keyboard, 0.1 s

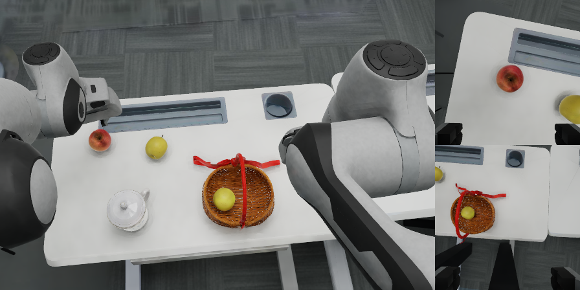R 203 645 298, 1 100 2, 99 -1 16, 78. L -330 877 489, 0 100 0, 96 0 29, 78. Camera 1056, 0 90 45, 100 0 0

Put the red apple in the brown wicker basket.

L> a2 f11 w9 q1
